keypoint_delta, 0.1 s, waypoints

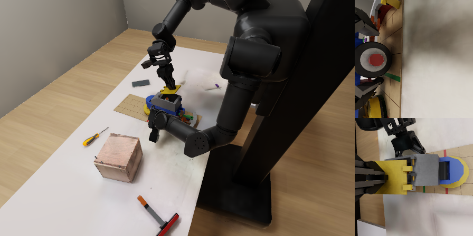R -30 613 817, 33 93 -17, 44 1 90, 12. L -44 810 746, 33 71 62, -90 3 44, 92. Camera 851, 0 73 68, 100 0 0

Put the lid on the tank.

R500500500505499511494499489 L500502504536499481464502515
